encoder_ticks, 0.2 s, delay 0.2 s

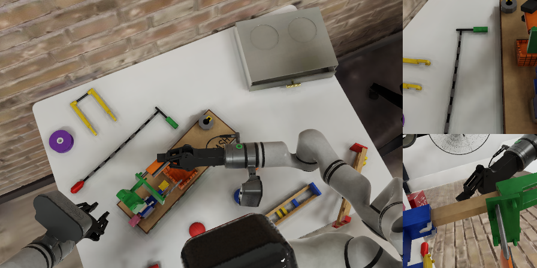R joints 7 117 -112 -57 -46 -62 -25, 313 37 159, 34 94 -1, 23 -8 97, 10. L joints 2 -95 83 126 118 94 -139, 264 209 138, 31 -39 -87, -88 -47 -11, 25. Camera 116 27 990, 25 -11 -96, -39 -92 0
2126,3380,770,1403,1521,1338,1765,10,2076,963,2991,3483,3385,3115,470,25

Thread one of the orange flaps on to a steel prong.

2121,3371,714,1374,1564,1382,1750,0,2076,963,2991,3483,3385,3115,470,25
